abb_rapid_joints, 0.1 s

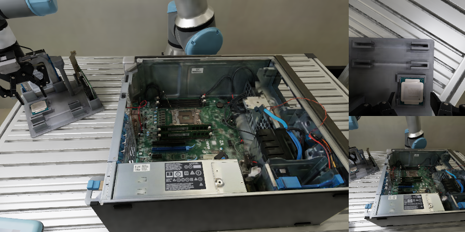R joints 14 -73 113 -130 -90 -286, 257 -479 58, 0 0 -100, 50 -87 0, 59. Camera 764 -92 485, -69 6 -72, 7 100 1
MoveAbsJ [14.0,-72.6,112.8,-130.1,-89.5,-286.4], vmax, fine, tool0;
g_MoveTo 59.4;

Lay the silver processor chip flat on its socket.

MoveAbsJ [14.0,-70.6,114.0,-133.3,-89.5,-286.4], vmax, fine, tool0;
g_MoveTo 59.6;
